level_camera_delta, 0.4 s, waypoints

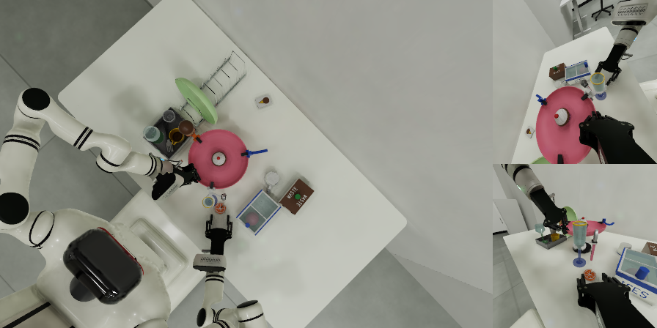R -74 1318 -97, 4 51 86, 100 -1 -4, 50. L -146 1233 42, 56 82 -15, -68 36 -64, 4. Camera 1354, 1 100 7, 100 -1 0

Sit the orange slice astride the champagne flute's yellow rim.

R499520533500500500501 L500500500500500500496
